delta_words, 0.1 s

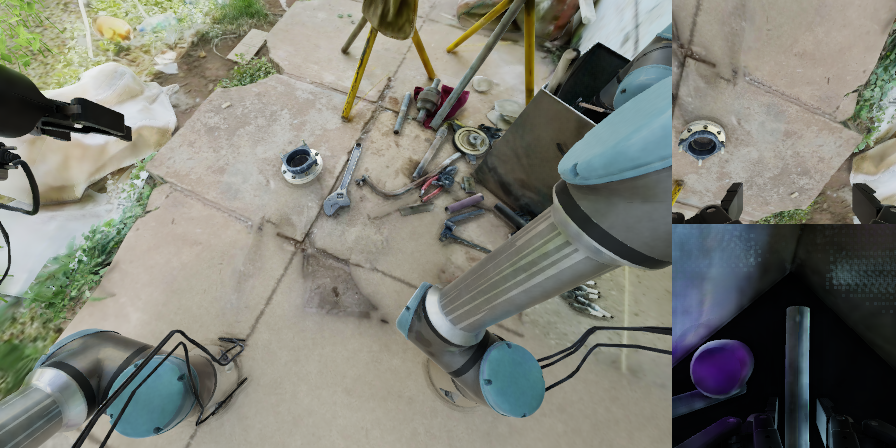R 619 572 474, 2 100 -3, -100 2 7, 37. L -359 328 298, 0 89 45, -100 0 -1, 88. Camera 736, 2 91 41, 100 -2 0

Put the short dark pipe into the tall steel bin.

R left 4 up 15 tipaway 0 close 1
